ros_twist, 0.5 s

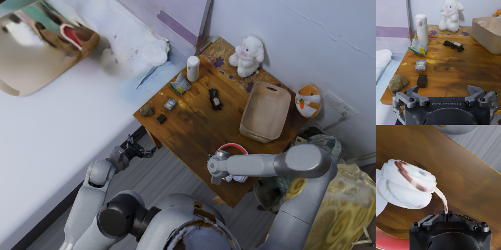R 373 29 37, 30 11 -95, -22 97 4, 2. L 296 343 177, 79 -20 -58, -24 -97 1, 102. Camera 87 54 1268, 30 14 -94, 41 -91 0

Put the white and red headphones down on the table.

right_twist: {linear: {x: 0.002, y: 0.001, z: -0.026}, angular: {x: 0.00, y: -0.01, z: 0.01}}
right_gripper: {position: 0.000}
left_twist: {linear: {x: 0.000, y: 0.000, z: 0.000}, angular: {x: 0.00, y: 0.00, z: 0.00}}
left_gripper: {position: 0.102}
